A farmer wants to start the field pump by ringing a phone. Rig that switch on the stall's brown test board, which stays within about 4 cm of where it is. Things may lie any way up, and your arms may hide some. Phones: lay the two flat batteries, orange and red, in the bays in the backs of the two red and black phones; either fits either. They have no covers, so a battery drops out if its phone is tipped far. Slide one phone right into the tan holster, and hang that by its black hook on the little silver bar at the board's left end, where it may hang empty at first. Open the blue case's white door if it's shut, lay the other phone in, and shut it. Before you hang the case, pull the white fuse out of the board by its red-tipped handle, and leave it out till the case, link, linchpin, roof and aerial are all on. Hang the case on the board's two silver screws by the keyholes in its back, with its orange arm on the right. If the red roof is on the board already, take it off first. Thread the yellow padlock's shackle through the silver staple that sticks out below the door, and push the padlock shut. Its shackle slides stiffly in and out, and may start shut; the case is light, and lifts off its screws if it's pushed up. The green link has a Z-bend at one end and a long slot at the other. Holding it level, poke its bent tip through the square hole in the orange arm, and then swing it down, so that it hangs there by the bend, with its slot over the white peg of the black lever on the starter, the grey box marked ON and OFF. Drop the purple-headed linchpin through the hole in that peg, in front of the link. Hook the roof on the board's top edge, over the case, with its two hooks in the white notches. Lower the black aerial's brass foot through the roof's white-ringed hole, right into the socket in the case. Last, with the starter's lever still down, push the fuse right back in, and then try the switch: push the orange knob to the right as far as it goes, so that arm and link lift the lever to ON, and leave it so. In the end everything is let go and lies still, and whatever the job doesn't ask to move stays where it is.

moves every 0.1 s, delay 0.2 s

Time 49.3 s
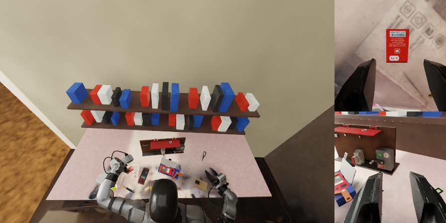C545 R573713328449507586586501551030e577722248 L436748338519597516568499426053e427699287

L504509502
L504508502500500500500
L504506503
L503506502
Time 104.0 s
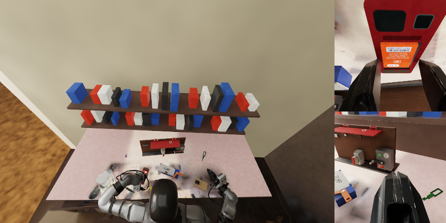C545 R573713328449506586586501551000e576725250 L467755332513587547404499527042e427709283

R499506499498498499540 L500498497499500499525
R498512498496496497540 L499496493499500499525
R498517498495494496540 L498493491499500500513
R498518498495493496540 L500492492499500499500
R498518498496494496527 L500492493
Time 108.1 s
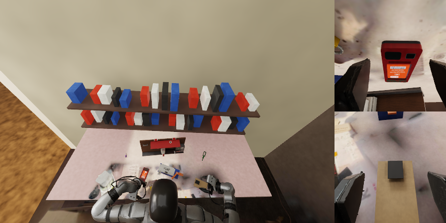C545 R567747316425558532540502591071e586710258 L463753318512591540404501527066e424704273

R501498502 Le501505501
R501498502
R501498502
hold
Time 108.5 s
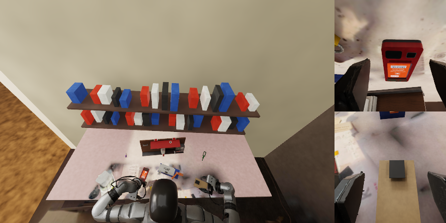C545 R567747316425558531540503592071e586710258 L464752318513591540404501527066e424705273

hold
R498504502 L500503500
R496508503 L499506500
R495512502 L499508501
R495514499 L498507502501500501500
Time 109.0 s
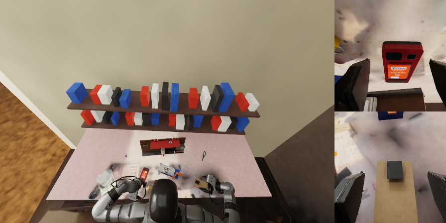C545 R567747317425557532540502592071e586710259 L464753318513591540404502527066e425706273

R495512499 L500507502
R495511500 L500506502
R496510500e500500502 L500505501
R496510500e501499502 L500505501501500501500
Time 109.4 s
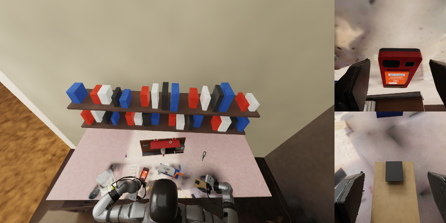C545 R565750318425557532540502592071e586712259 L463756318511591540404500527066e425708272

R496509499 L500505501e502510498
R496506500 L500503501e502510498
R497505500 L499501501
R497506499 L498500502
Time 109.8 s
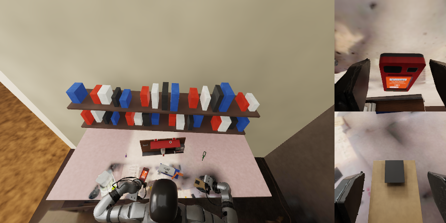C545 R564753318425558532540502592071e586712260 L464757318512591540404501527066e425710272

R497507499 L499500502
R497508499
R497507499
R497507499
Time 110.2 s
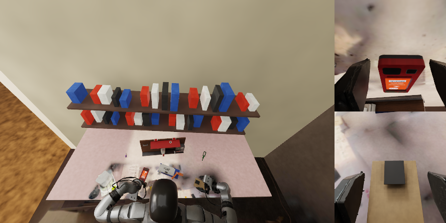C545 R563754319425557532540502591071e586713261 L463758318511591540404500527066e425711272

R497507499
R496508500
R496508499
R497508499
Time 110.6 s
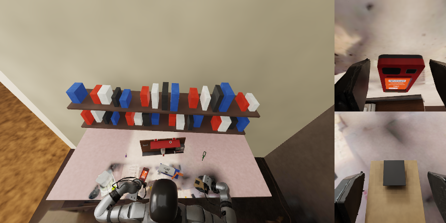C545 R563755319425557532540502591071e585714261 L463758319511591541404500527066e426711272

R497506499
R498505499 Le501505498
R498503498 Le501505498
R498503498
